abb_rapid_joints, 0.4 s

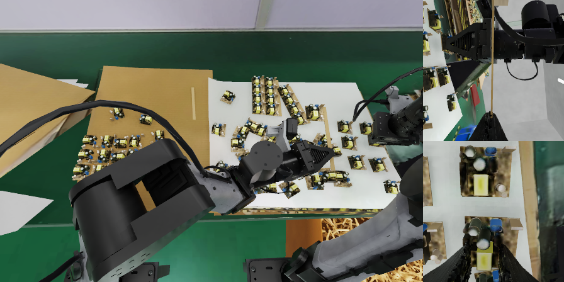R joints -41 111 90 -57 1 -27, 309 -484 38, 13 -14 -98, -25 -96 11, 23. L joints -59 120 56 67 16 -81, 240 -288 111, 25 -97 4, -16 0 99, 2. Camera 45 -18 523, 49 -2 -87, -3 -100 1
T_ROB_R: MoveAbsJ [-41.4,111.4,89.9,-57.1,1.0,-27.5], vmax, fine, tool0;
T_ROB_R: g_MoveTo 23.0;
T_ROB_L: MoveAbsJ [-59.4,120.4,56.4,66.5,15.8,-80.8], vmax, fine, tool0;
T_ROB_L: g_MoveTo 1.6;

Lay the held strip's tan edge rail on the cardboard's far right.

T_ROB_R: MoveAbsJ [-41.3,112.0,87.1,-55.2,1.1,-27.5], vmax, fine, tool0;
T_ROB_R: g_MoveTo 0.0;
T_ROB_L: g_MoveTo 0.0;
